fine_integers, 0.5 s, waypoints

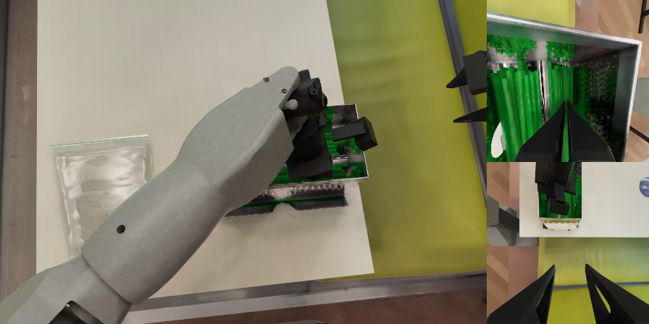R 529 -266 254, 9 44 -89, 100 -1 9, 49. L 480 -77 97, -29 -27 -92, -95 2 30, 4. Camera 305 96 844, 27 -8 -96, -10 -99 5
52937,-26615,25377,-19867,-20197,-5576,4857,48021,-7736,9716,19544,-19103,-317,404

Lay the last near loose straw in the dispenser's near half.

52898,-26622,25352,-19870,-20194,-5577,4962,48428,-7570,9520,19621,-19063,-323,2190
